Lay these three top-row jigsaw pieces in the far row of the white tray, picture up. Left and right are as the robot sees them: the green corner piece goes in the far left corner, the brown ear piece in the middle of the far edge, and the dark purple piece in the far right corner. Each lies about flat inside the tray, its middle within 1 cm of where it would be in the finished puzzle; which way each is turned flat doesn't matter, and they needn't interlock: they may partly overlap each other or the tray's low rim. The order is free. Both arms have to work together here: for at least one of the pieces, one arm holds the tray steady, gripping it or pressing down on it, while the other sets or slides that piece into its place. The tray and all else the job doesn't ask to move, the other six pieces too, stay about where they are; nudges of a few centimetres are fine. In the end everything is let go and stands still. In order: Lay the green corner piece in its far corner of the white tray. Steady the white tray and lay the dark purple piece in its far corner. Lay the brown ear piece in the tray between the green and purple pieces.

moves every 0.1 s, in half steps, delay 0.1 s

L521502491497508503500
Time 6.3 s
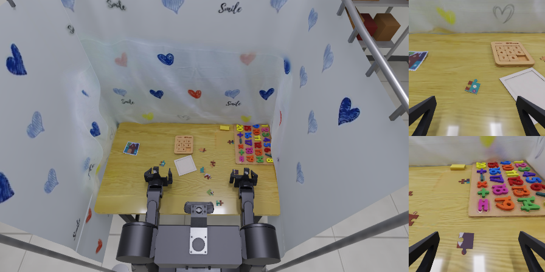C556 R556807397502535593600503497099e563805276 L443804399503533594600500497099e429805278

L541500484492514503500
R502496501 L559500477490520504490
L564496470491522507490
L557498471493522508494
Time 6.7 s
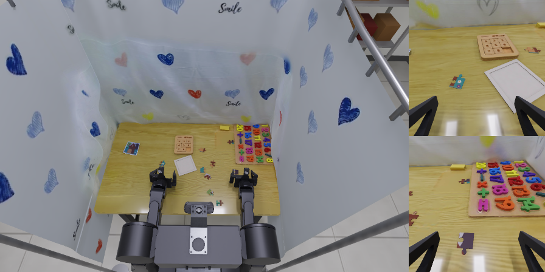C556 R556807397502535593600503497099e563805276 L452806396512540591599501486092e429805278

L557498471493522508494
L560502470491522507494
L559500472491520505500
L559502472491520507493
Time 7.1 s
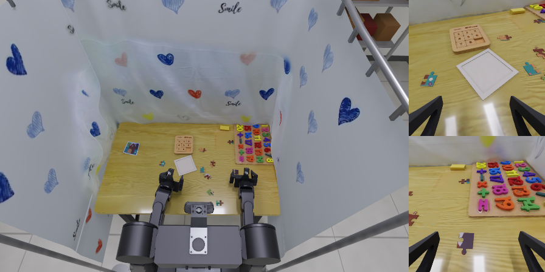C556 R556807397502535593600503497099e563805276 L465807391525547585595504470083e428805279

L563500472489522506493
L562496476491522505500
L560494479494520504493
L567494480492522503493
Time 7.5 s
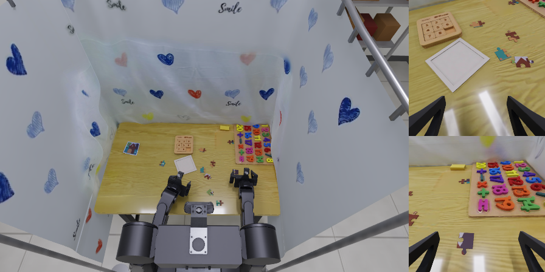C556 R556807397502535593600503497099e563805276 L477810384534557575589505456074e428805280

L565490483495522502500
L566490486495522502493
L568496482492522503493
L567498484493520501500
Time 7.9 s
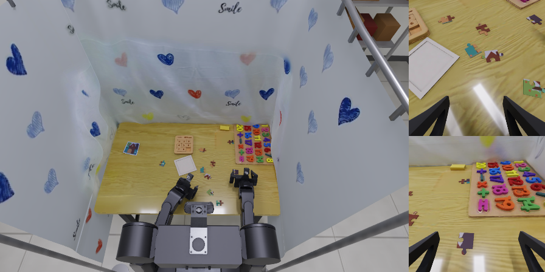C556 R556807397502535593600503497099e563805276 L489810379543563565581504442064e430805284

L565506483490520503494
L563514483488520504494
L559510487490520503500
L539506494495512502500
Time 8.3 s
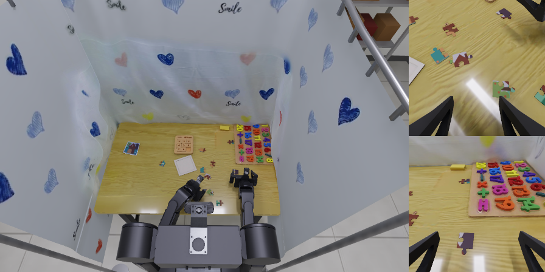C556 R556807397502535593600503497099e563805276 L502812374551568553571501430056e433806288

L527510498497506503500
L528512496497504501500
L529512497497504501500
L522510498498504504500e499498517
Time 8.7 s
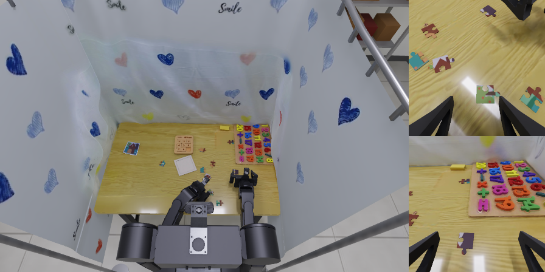C556 R556807397502535593600503497099e563805276 L508814372553570547567499426056e436806290

L517508501e494498519
L510506502
L500512504
L500516504
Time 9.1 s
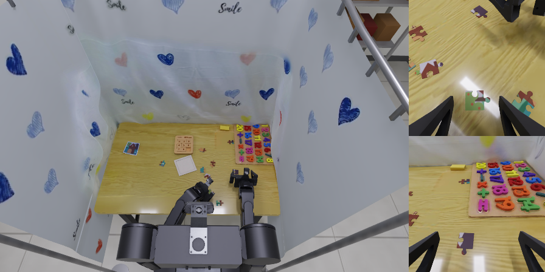C556 R556807397502535593600503497099e563805276 L512815370554570546566499425056e436806292

L503520503
L504518502
L500514500e493498506
L499508502e493498508
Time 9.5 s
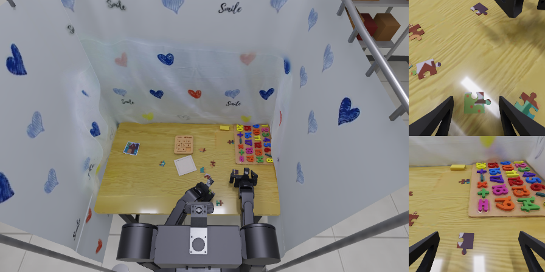C556 R556807397502535594600503497099e563805276 L513817371554570546566499425056e436806292

L497506501
L493504506
L493504506
L493504506
L493504506
L493504506
L493502506
L496502505
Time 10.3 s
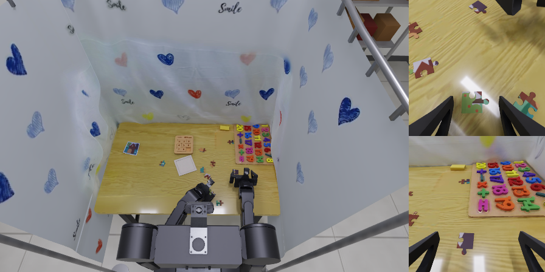C556 R556807397502535594600503497099e563805276 L513817370553571546566499425056e436806292

L498500506
L498500504
L498500504
L498500504
L498500504
L498500504
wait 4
L502508501
L504516502500496500500
L503516499
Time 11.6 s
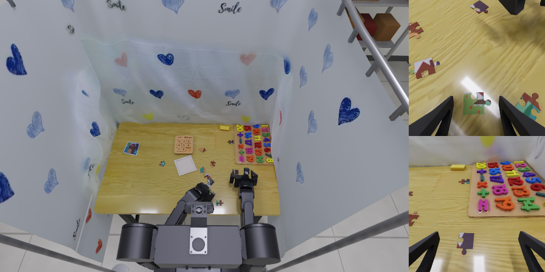C556 R556807397502535594600503497099e563805276 L512818371553571547567500425056e436806293

L507516494
L507516492
L506518492
L506516492e493500501
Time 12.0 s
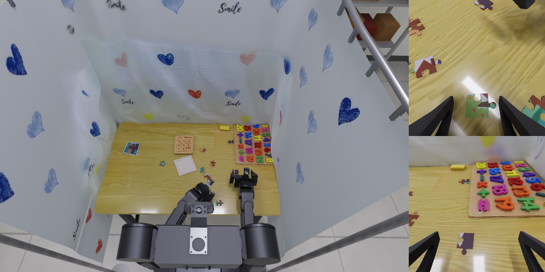C556 R556807397502535594600503497099e563805276 L512820372552570548567501426056e436806293

L506516492e493498501
L502518490
L500512494
L500512494
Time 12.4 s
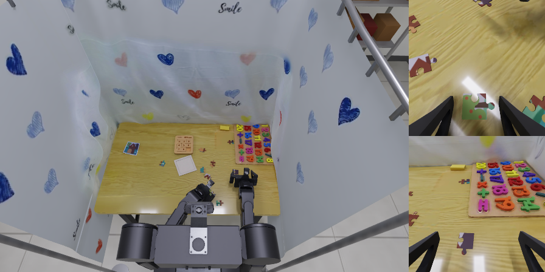C556 R556807397502535594600503497099e563805276 L513822371552570548567500426056e435806293

L500512494
L499512493
L499512493
L499512493
L499512493
L499512493
L500510494
L500508496
L501508498
L501508498
L499508497
L500508496
L500508496
L499508497
L501508498
L499508497
L500508496
L499508497497500501495
L501508498497500501495
L499508497497500501492
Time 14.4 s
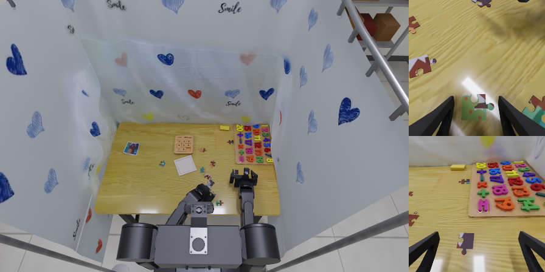C556 R556807397502535594600503497099e563805276 L513822371553570548567500426053e434805293

L498508499497498501492
L496508498497498501492
L496508500497498501492
L495506502497498501492
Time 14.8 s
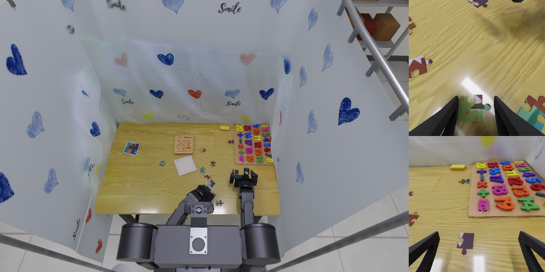C556 R556807397502535594600503497099e563805276 L514822371554570547566500425042e435805293

L494506504497498501492
L495508502497498501492
L494508500497498501495
L494508500497498501495
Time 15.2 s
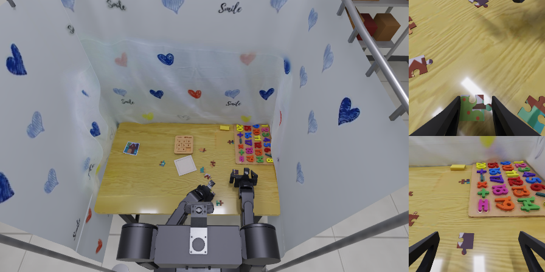C556 R556807397502535594600503497099e563805276 L514822371553570548567500425038e435805293

L495480502497498501506
L495452502
L498420504
L506396507507500494500
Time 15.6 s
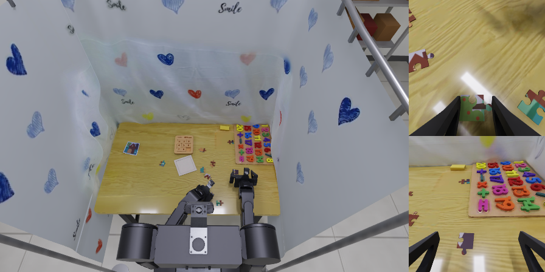C556 R556807397502535594600503497099e563805276 L512821369550575544567499426038e435805294

L514414514511500489500
L513452512511498489500
L506490502504498495500
L504498500e490498504
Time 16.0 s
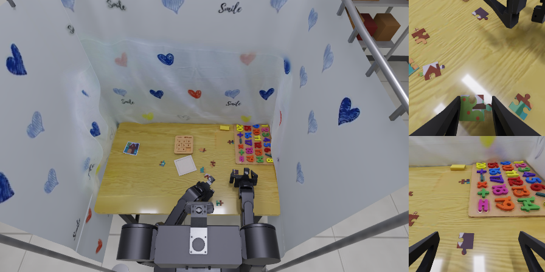C556 R556807397502535594600503497099e563805276 L513812371551572546567500426038e436805296

L502500501e489498506
L502502496
L503492499
L506488500
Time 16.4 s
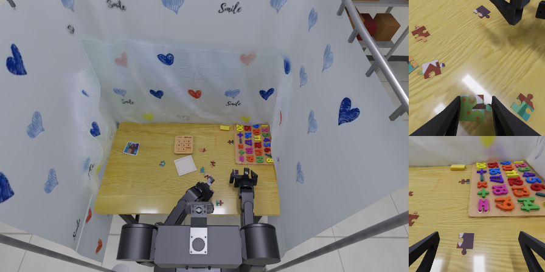C556 R556807397502535594600503497099e563805276 L512813371551572547568500426038e435805296

L506488500
L506488500
L504488500
L504488500
L506488500
L506488500
L506488500
L504490500
L504490500
L504490500
L492478514
L479466526502504496500
L458464550
L439472564506500502500
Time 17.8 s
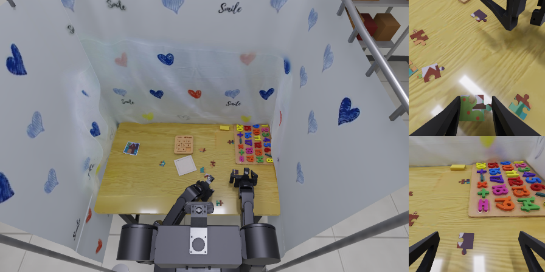C556 R556807397502535594600503497099e563805276 L511811373554572544565497424038e433804299

L442482558504502502500
L443490559
L438500561501500503500
L441500560
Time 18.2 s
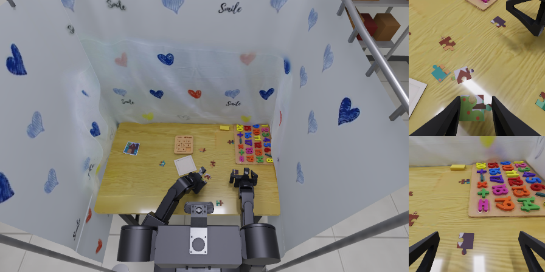C556 R556807397502535594600503497099e563805276 L502807383555571544563499422038e425801307

L440500562501500503500
L442502558
L438504561498500504500
L439506559
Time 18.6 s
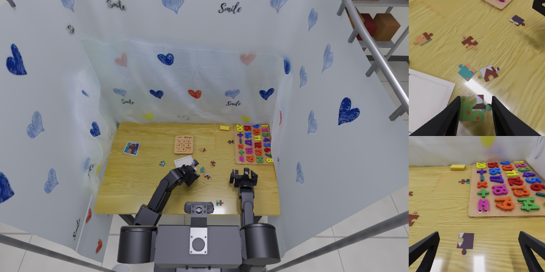C556 R556807397502535594600503497099e563805276 L492807393556571543561499421038e418797314

L440506562499500502500
L442508558500500500500
L436512560499500502500
L439514559
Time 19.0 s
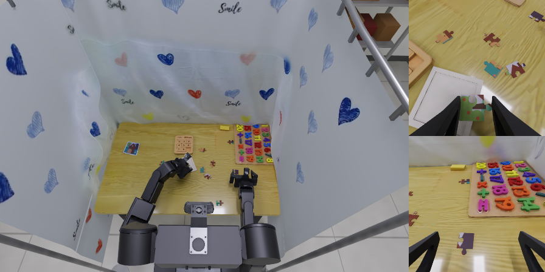C556 R556807397502535594600503497099e563805276 L482808403557571542559500419038e411791321

L439514559499500502500
L447522550
L454528539
L464530531
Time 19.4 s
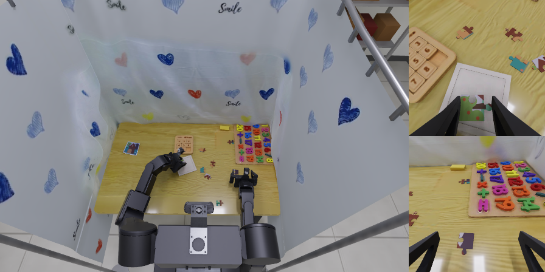C556 R556807397502535594600503497099e563805276 L473811413559570541557500418038e407786327

L470524527
L473516524498500504500
L481512516
L487514510
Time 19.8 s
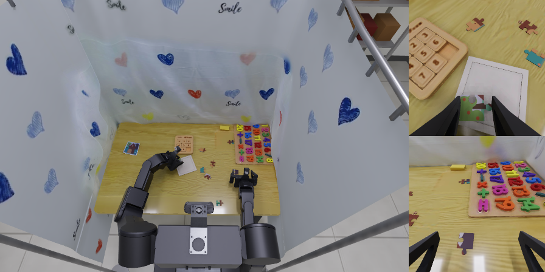C556 R556807397502535594600503497099e563805276 L469815417559570540557499418038e406784329

L492516503
L496518500
L496518500
L496518500
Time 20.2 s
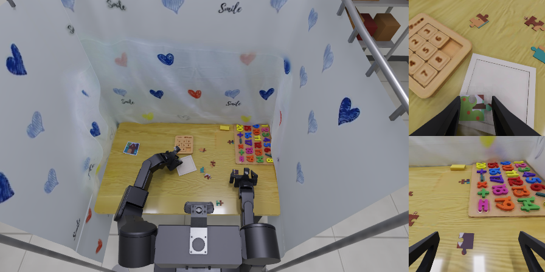C556 R556807397502535594600503497099e563805276 L468817418558571540558499418038e406783330

L498518499
L498514499
L499508497
L499506497
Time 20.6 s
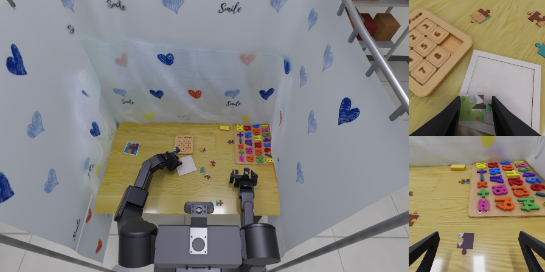C556 R556807397502535594600503497099e563805276 L468819418558571540558499418038e406783330

L501504498
L501504498
L501504498
L501504498
L501504498
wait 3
L501502498500500500514
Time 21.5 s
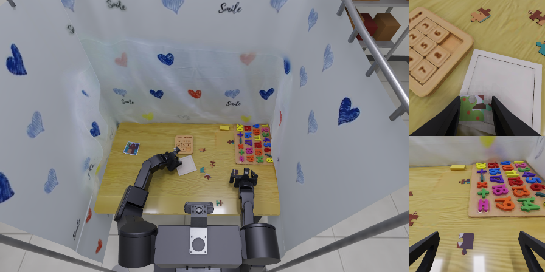C556 R556807397502535594600503497099e563805276 L467819418557571540558500418038e406783330

L500502500500500500513
L500500500500500500509
hold
hold
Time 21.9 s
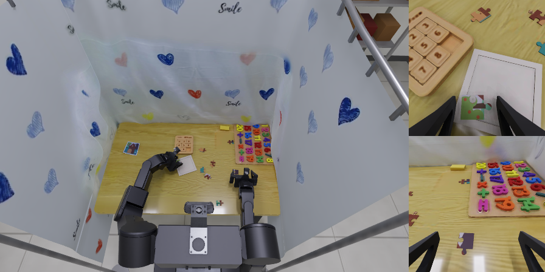C556 R556807397502535594600503497099e563805276 L467819418557571541558500418050e406783330

hold
R496506505491502501492 L502474501
R490512509485502500492 L502448501
R482512518478504500478 L511442479506498492495
R470516527470504501483 L514450460510494491495
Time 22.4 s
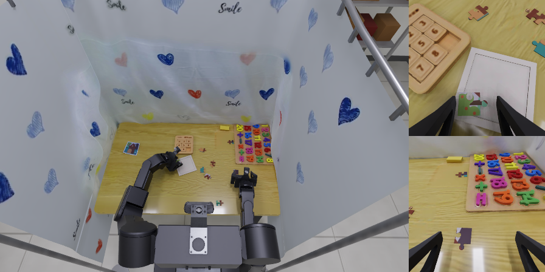C556 R557810397505544590600501494087e562805278 L468816417556573539558499419049e406784329

R464518529469502502474 L514482434507494492492
R470526527469504502484 L515506426506496492492
R480522518480502501492 L507498455507496494492
R478518512486500503490e501498530 L502504475505498498492
